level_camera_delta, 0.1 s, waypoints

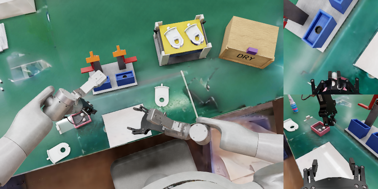R -28 953 135, -88 40 26, 29 0 96, 70. L -210 977 194, 13 97 20, 76 4 -65, 11. Camera 1036, 0 97 23, 100 0 0

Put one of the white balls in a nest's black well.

R501501500500500500501 L540490530505473497496
